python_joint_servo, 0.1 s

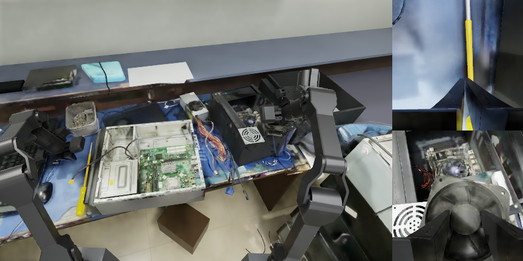R joints -8 108 118 -65 -9 -13, 466 -353 263, 58 7 -81, 12 -99 1, 29. L joints 27 119 99 -71 17 17, 373 445 73, 11 -27 -96, 17 -94 29, 1. Camera -102 -41 786, 68 -1 -74, 2 -100 3
right.servo_j([-0.146, 1.883, 2.052, -1.131, -0.154, -0.225])
right.gripper.move(0.029)
left.servo_j([0.479, 2.078, 1.721, -1.234, 0.299, 0.292])
left.gripper.move(0.001)

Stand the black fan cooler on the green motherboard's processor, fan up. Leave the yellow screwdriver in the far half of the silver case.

right.servo_j([-0.077, 1.891, 2.075, -1.147, -0.124, -0.184])
right.gripper.move(0.000)
left.servo_j([0.491, 2.124, 1.760, -1.312, 0.328, 0.318])
left.gripper.move(0.019)
